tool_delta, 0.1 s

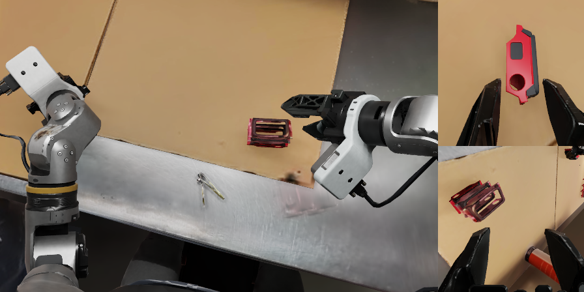R 105 559 171, -62 73 28, -64 -68 35, 49. L -279 698 269, -50 66 56, 75 1 66, 35. Camera 721, 0 97 23, 100 0 0

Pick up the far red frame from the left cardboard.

R500500500500500500501 L503498503501501499478
